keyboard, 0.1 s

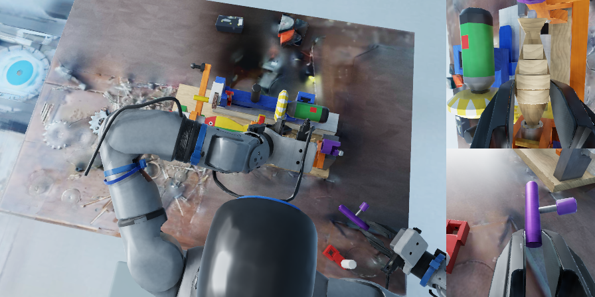R 281 816 104, -69 38 62, 63 -12 77, 14. L 116 726 258, 53 75 39, -18 55 -81, 27. Camera 859, 0 95 31, 100 0 0

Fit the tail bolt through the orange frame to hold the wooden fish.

R> d2 r2 w6 i3 l2 x14 L> x14
